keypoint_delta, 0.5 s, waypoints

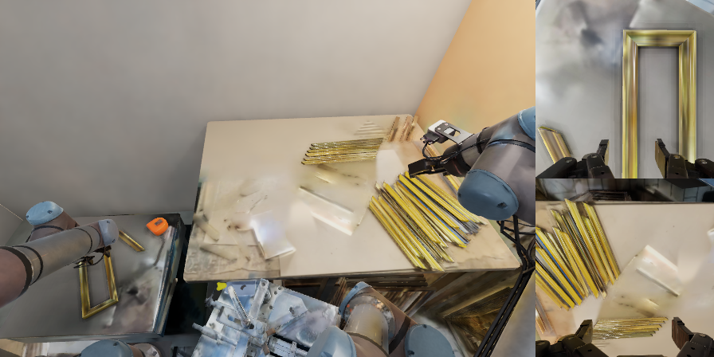R 421 508 457, -2 87 49, -100 0 -3, 88. L -660 903 399, 0 100 0, -87 0 -49, 54. Camera 940, -1 75 66, 100 2 0

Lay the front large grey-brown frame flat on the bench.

L558471654440475585461494556
